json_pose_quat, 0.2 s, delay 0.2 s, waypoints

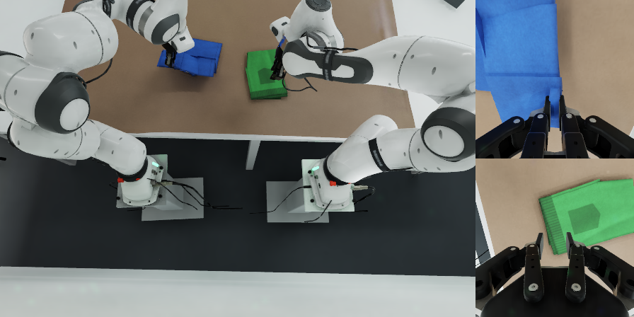R 324 -141 164, 3 21 -98, 99 -12 0, 36. L 378 261 131, -5 23 -97, -99 11 8, 12. Camera -266 -4 1055, 27 -1 -96, 2 -100 1
{"right": {"position": [0.324, -0.141, 0.164], "rotation": [0.070, -0.745, -0.659, -0.079], "gripper": 0.036}, "left": {"position": [0.378, 0.261, 0.131], "rotation": [0.058, -0.660, 0.742, 0.104], "gripper": 0.012}}

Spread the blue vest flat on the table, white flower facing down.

{"right": {"rotation": [0.068, -0.745, -0.659, -0.078], "gripper": 0.037}, "left": {"position": [0.318, 0.293, 0.091], "rotation": [0.057, -0.648, 0.753, 0.098], "gripper": 0.000}}
